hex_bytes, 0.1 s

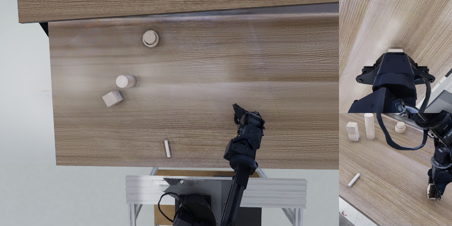R 123 736 -98, 8 100 5, 51 0 -86, 30. Camera 771, -9 99 -11, 100 9 0

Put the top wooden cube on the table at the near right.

8167F27EA800800800FFF
